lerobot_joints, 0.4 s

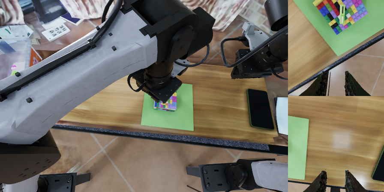R joints 0 84 80 -76 0 0, 283 -311 174, 16 0 -99, -1 -100 0, 24. L joints -58 127 134 -93 0 -12, 232 -53 169, 4 -5 -100, -71 -70 0, 23. Camera 55 -2 550, 41 -5 -91, -6 -100 3
{"right_j1.pos": -0.2, "right_j2.pos": 84.5, "right_j3.pos": 79.6, "right_j4.pos": -75.7, "right_j5.pos": 0.4, "right_j6.pos": -0.1, "right_grip.pos": 25, "left_j1.pos": -57.9, "left_j2.pos": 127.0, "left_j3.pos": 133.5, "left_j4.pos": -92.8, "left_j5.pos": -0.1, "left_j6.pos": -12.5, "left_grip.pos": 25}

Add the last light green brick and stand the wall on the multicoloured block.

{"done": true}
